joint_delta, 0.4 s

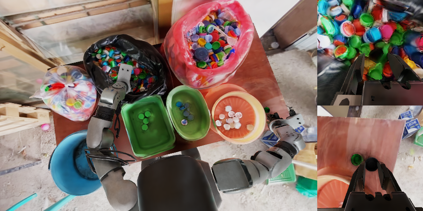R joints 5 -53 -48 49 72 48 -4, 72 -534 21, 31 -47 -83, -95 -20 -24, 24. L joints -82 36 -56 36 -71 55 5, 415 85 73, 51 -23 -83, -47 -88 -4, 49. Camera 160 7 724, 16 -4 -99, -25 -97 0

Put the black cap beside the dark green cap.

R494527487487499453460489 L520486486524520462480501
